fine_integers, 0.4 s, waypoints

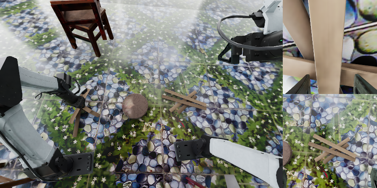R 272 -342 475, 49 -3 -87, -3 -100 2, 98. L 317 331 37, -2 0 -100, -37 -93 1, 50. Camera 55 0 724, 40 -9 -91, -11 -99 5
27238,-34169,47511,30129,-330,7896,9820,31654,33123,3712,30819,-5833,-273,5043

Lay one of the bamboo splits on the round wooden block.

27236,-34168,47511,30129,-330,7895,9820,31780,33300,3607,30799,-5768,-121,5024
